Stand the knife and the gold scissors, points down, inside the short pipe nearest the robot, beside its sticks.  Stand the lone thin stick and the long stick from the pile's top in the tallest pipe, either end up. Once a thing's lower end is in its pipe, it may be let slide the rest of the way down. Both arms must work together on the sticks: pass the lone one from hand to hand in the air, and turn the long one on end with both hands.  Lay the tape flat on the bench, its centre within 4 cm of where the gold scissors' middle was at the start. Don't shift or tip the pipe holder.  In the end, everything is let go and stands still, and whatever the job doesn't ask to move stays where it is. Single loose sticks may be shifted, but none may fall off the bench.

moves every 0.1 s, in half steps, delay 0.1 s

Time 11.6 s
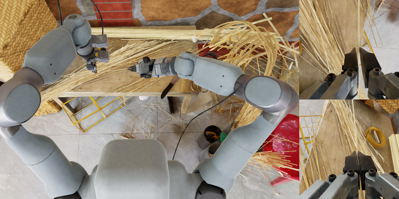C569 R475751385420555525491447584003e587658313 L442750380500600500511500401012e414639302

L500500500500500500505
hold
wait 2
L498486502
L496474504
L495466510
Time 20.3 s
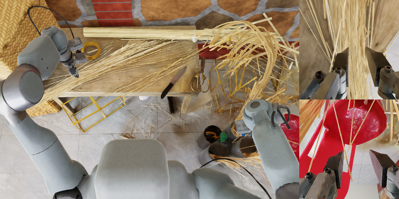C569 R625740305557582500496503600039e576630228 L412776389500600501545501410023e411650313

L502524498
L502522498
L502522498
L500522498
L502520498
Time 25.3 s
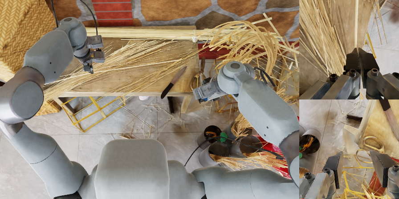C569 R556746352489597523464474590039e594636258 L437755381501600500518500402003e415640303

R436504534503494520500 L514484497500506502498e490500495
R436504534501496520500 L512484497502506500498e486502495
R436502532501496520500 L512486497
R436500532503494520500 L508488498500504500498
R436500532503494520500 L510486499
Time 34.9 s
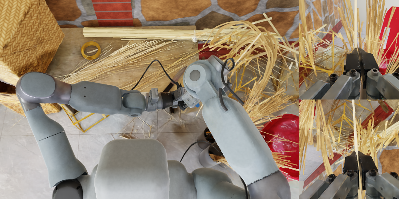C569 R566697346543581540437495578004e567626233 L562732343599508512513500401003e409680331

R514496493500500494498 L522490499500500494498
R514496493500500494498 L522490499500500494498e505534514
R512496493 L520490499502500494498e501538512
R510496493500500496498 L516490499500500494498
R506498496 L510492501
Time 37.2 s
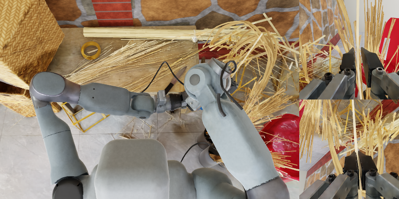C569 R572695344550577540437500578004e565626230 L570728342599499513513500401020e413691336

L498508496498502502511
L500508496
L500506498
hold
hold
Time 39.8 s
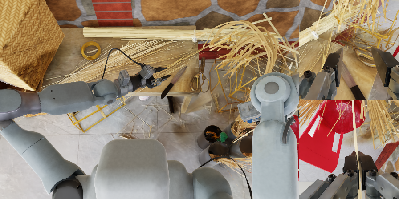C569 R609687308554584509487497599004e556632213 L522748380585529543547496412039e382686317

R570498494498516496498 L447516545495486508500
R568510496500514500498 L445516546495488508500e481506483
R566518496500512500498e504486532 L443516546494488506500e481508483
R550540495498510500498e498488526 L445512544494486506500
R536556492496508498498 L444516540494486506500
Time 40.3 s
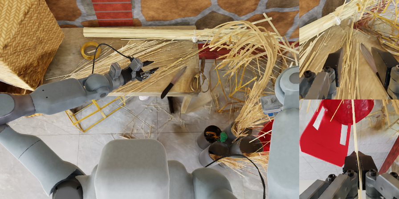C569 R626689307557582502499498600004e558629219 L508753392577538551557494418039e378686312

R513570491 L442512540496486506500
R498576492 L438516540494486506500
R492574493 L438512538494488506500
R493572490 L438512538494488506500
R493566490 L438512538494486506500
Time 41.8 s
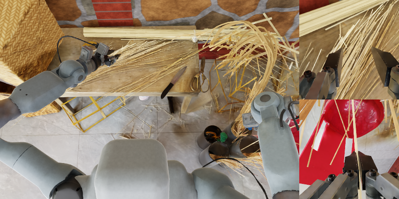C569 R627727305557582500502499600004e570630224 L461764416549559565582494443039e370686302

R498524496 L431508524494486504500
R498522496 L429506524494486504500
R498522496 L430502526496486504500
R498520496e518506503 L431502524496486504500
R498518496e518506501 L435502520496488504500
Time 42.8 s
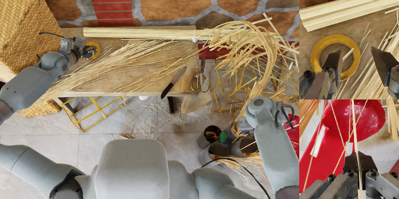C569 R626735305557582500502499600004e574631226 L430768425530567568592497462039e368685299

R500504496 L461500511498492502500
L465498512498492502500
L469498510498494502500
L471498510500494502500
L475498510500494502500
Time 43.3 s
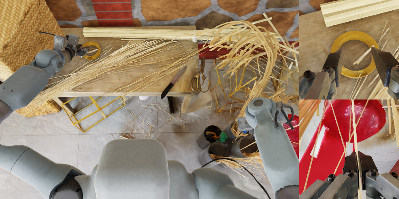C569 R626736305557582500502499600004e574631227 L421768428524569568595498468039e367685298

L476500507
L476500507498496502500
L480500505e506484504
L482498507500496502500e508484503
L484496507
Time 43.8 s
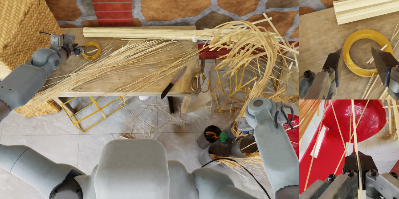C569 R626736305557582500502499600004e574631227 L416768429521570568596499471039e368684298

L486498505500498500500
L488498505500498500500
L488498505
L488500503498498502500
L488500503e508486503
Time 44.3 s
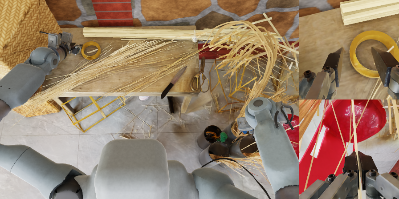C569 R626736305557582500502499600004e574631227 L413768430519571568596500473039e368683299

L494498504e508486503
L498496504
hold
L504498502
L504498502
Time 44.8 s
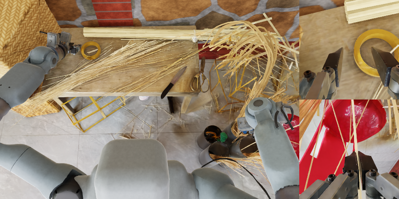C569 R626736305557582500502499600004e574631227 L411768431518571568597500474039e369682299

hold
hold
hold
R500500500500500500531
R500500500500500500531
R500500500500500500523
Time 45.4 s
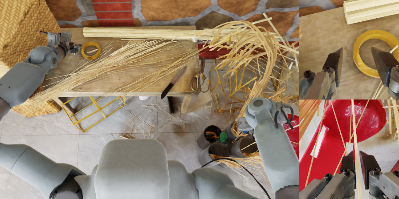C569 R626736305557582500502499600018e574631227 L411768431518571568596500474039e369682299

R500500500500500500507
hold
hold
hold
hold
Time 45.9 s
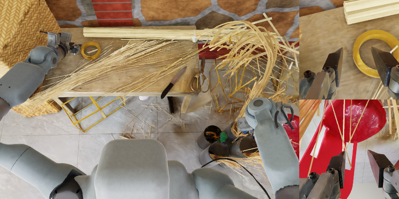C569 R626736305557582500502499600032e574631226 L411768431518571568596500474039e369682299

hold
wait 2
R482476501
R464454502
R455460523500494498500
R452480539498488496500
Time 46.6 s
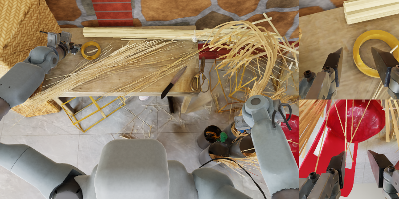C569 R621731305557582499501500600032e572630226 L411768431518571568596500474039e369682299

R451504545494484496500
R453516547492482499500
R451522547492482499500
R451524549494482498500
R449524549496482498500
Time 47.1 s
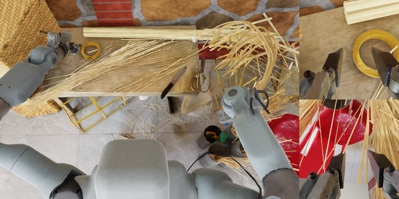C569 R609733316559581503487506599032e571627236 L411768431518571568596500474039e369682299

R449524547496482498500
R449524545496482498500
R449524545496482500500
R447524545496482500500e506500560
R447524545496484498500e506502562
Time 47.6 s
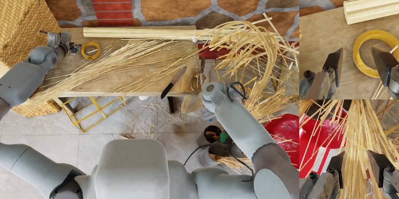C569 R596739328558581509471510595032e571625251 L411768431518571568596500474039e369682299

R447526543498484500500
R447524541498484500500
R445524542498484500500
R445524544500482500500
R445524542500484500500
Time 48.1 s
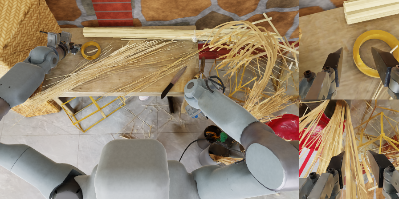C569 R582746338557581516457512590032e569625266 L411768431518571568596500474039e369682299

R442524538500484500500e494510559
R442524538500484500500e498512558
R440526536500486502500
R440524538500486502500
R440524538500486502500
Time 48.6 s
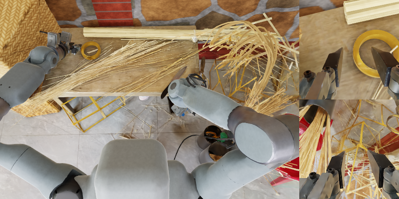C569 R568752348554581524445512583032e566627279 L411768431518571568596500474039e369682299

R440524536502486502500
R438526534502486502500e487518551
R438526532502486502500e491520553
R438526532502486504500
R440524532502488504500
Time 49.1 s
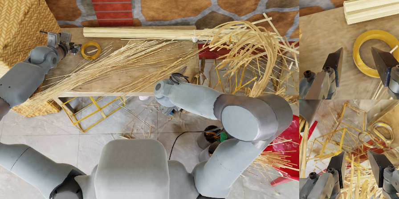C569 R551759357548582532434510574032e561631292 L411768431518571568596500474039e369682299

R442522530502488502500
R445520525504490502500
R449518523504490504500e496522538
R453516521502492504500e504524536
R457518517500494504500
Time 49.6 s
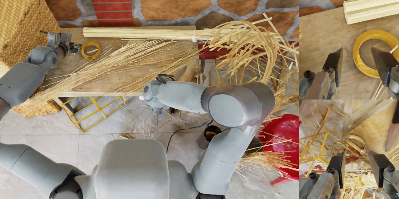C569 R540764363544581538427507568032e556634300 L411768431518571568596500474039e369682299

R461514516502494504500
R463512516504494504500
R467510514502494502500
R469510514502494502500e502520526
R473510514e508520526
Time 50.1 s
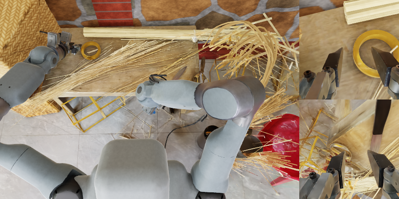C569 R531767366540582542423504564032e554638306 L411768431518571568596500474039e369682299

R474512508500498504500
R477508509
R479506509502496502500
R480504507
R482504507502498502500e507516516
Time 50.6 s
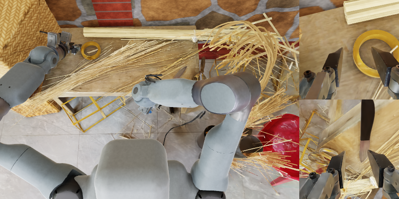C569 R525770368537582544422502562032e554641310 L411768431518571568596500474039e369682299

R482506507e511518519
R484508503500500502500
R486504505502498502500
R488502507
R488504505
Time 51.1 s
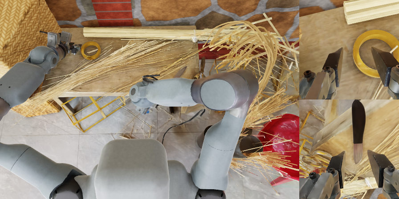C569 R522771370535582545420501561032e554644313 L411768431518571568596500474039e369682299

R488504505500498502500e507512512
R492502504e511510509
R498500500
hold
hold
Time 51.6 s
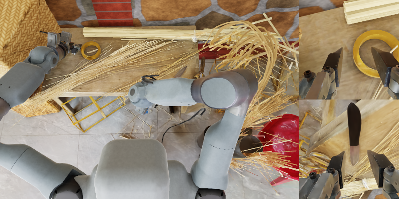C569 R520771370534582546420500559032e555645315 L411768431518571568596500474039e369682299

hold
R502512506
R507526512
R511532513
R511530511
R509526511
R507526510e509526521
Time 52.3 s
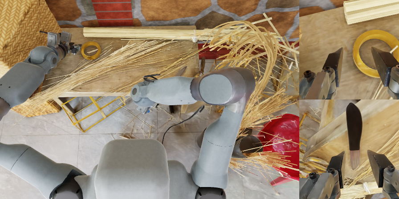C569 R522778373534582546420500560032e555649319 L411768431518571568596500474039e369682299

R507524510e511526521
R506524504
R504520506
R504518506
R502510504
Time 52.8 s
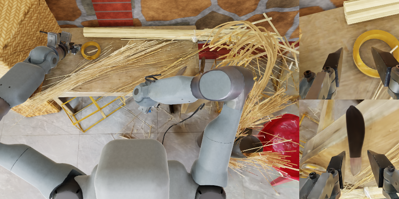C569 R524783375534582546420500560033e556654322 L411768431518571568596500474039e369682299

R502508504e511516511
R500510506e513520513
R502514502
R500512502
R502510502
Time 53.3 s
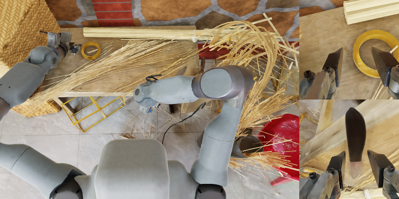C569 R524785375534582546420500560033e557657324 L411768431518571568596500474039e369682299

R502510504
R502508504
R500504502e508510505
Re508508505
hold
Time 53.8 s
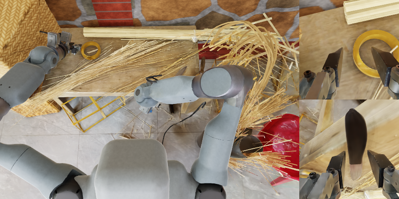C569 R524786376534582546420500560033e558658325 L411768431518571568596500474039e369682299

hold
hold
hold
R500500500500500500468
R500500500500500500468
R500500500500500500479
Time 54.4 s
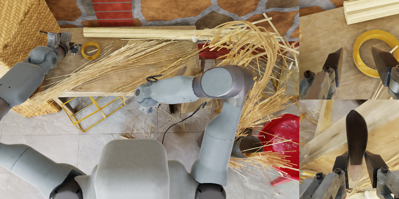C569 R524787376534582546420500560023e559658325 L411768431518571568596500474039e369682299

R500500500500500500479
R500500500500500500479
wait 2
R494466492
R487432483
R485410487
R489410491
R496446498
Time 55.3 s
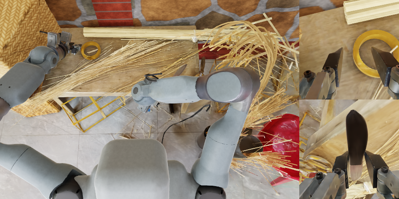C569 R523774373535582545420501560023e560652320 L411768431518571568596500474039e369682299

R496482500
hold
hold
R523498477494498492490
R543496457485496485490
R553496449483498481490
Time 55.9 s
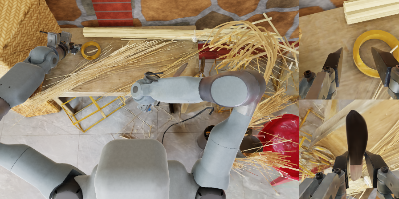C569 R525769370537582543419505559023e561647315 L411768431518571568596500474039e369682299

R553494451483498483490
R553494451483496483490
R553494451483498483490
R553494449483498483490
R551494449483496483490
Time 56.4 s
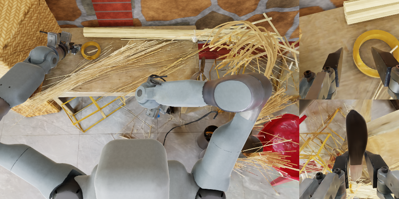C569 R538768357549582531421527554023e562644311 L411768431518571568596500474039e369682299

R551492449481496483490
R553492449479496483490e489480479
R553492449481496483490e487478477
R553492451481496483490
R551494447477496483490
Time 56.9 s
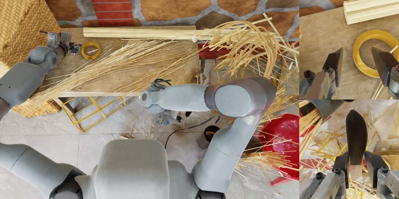C569 R551766344560578519424547545023e561640307 L411768431518571568596500474039e369682299

R549494447477494485490
R547498443475492486490e485484483
R546500441473492486490e477482483
R543502443471488488490
R538506439467484490490
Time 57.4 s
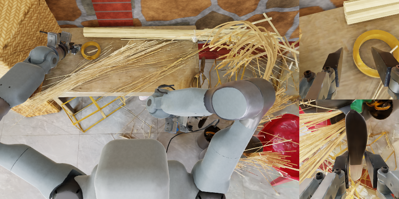C569 R563766330569573506429565527023e560638305 L411768431518571568596500474039e369682299

R530510440466482494490
R524516440466480496490e488500503
R519516445466480496490e482500505
R517514449466478496490
R515516451466478500490
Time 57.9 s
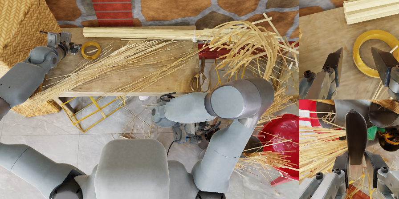C569 R569769316572570497430571493023e559639306 L411768431518571568596500474039e369682299

R513516447466480500490
R513516447466480500490e493510514
R511516449466478502490e493512516
R515514451466480500490
R517514449466480500490
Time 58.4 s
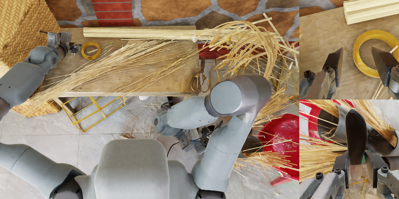C569 R573773302573568489435562456023e560643311 L411768431518571568596500474039e369682299

R519514451466480500490
R523514448464482500490
R525520452466482500490
R527524456468482498490
R524536470476488500490
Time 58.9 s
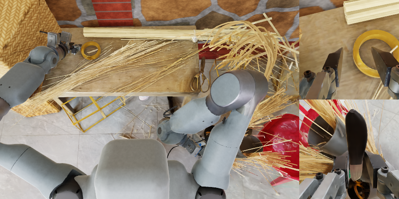C569 R578777293575564484445547431023e562650318 L411768431518571568596500474039e369682299

R519548487484490503490
R514548495490494503490
R512544499492496502490e502538526
R512540505494498504490e501528518
R512534505496498504490
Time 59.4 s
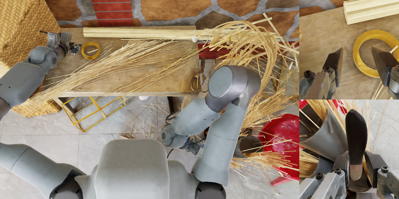C569 R582789291575564483450537422023e565663326 L411768431518571568596500474039e369682299

R510530503496498502490
R508528501496498502490
R508526503496498502490
R508524501496498502490
R508524501e497514508
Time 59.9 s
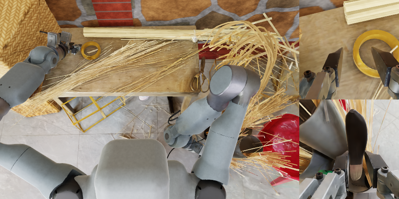C569 R584796293573566484451534420023e567669329 L411768431518571568596500474039e369682299

R506522500496498502490e494510506
R506516504
R506514502498500502490
R506516502498500502490
R506514500
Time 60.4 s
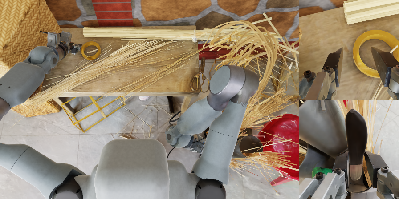C569 R585801294572567484452532418023e568672331 L411768431518571568596500474039e369682299

R504512500496498500490
R504512502
R504510500e494502502
R504510500498500502490e494500502
R504506502
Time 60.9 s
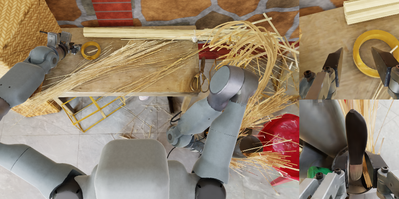C569 R586804295572568483452530417023e569675332 L411768431518571568596500474039e369682299

hold
hold
hold
R500498500500500500529
R500498500500500500529
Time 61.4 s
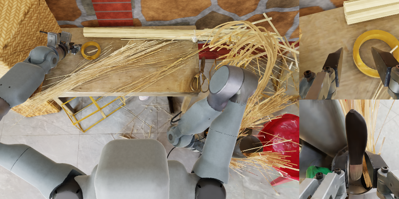C569 R586805295571568483453529417025e569675332 L411768431518571568596500474039e369682299

R500500500500500500524
R500500498500500500508
hold
hold
hold
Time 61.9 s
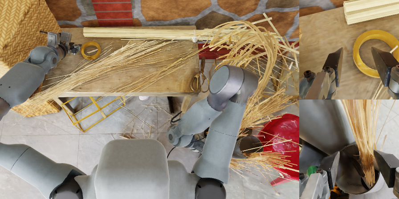C569 R586805295571568483453529417050e569674331 L411768431518571568596500474039e369682299

hold
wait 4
R492490527512506505500
R481482553527514510500
R476476568533516514500
R476474564531514514500
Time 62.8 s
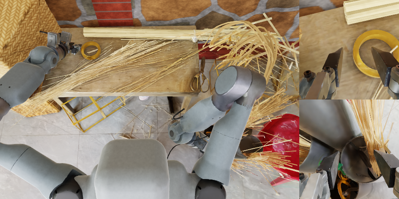C569 R584802303566574489445538426050e573667326 L411768431518571568596500474039e369682299

R476472562531514514500e511434451
R476472564531514514500e503436452
R480468565531512514500
R478468564531514516500
R478466560529514516500
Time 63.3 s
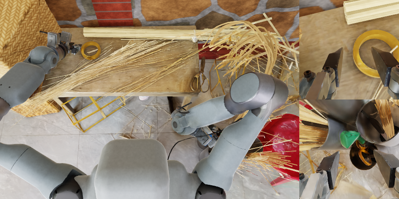C569 R578795317556583501432547444050e578654314 L411768431518571568596500474039e369682299

R478466560529512516500e517460447
R476466560529512516500e515464447
R480462559529512514500
R478462558527514516500
R478462558527512518500
